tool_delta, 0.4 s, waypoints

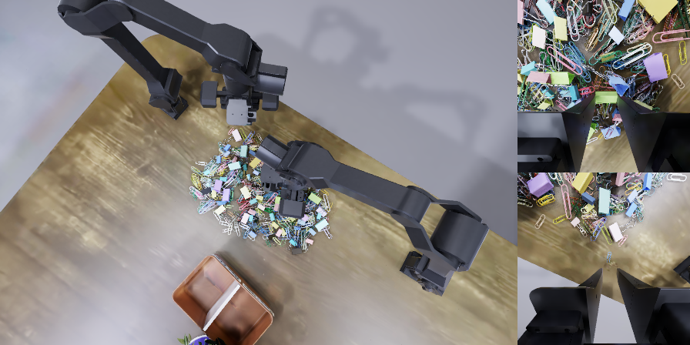R -45 696 319, 0 100 1, -100 0 5, 21. L 90 747 122, -1 100 2, 14 -1 99, 29. Camera 772, 0 98 20, 100 0 0

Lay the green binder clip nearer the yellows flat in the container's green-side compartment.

R500500500500500500499 L502488424501499510494
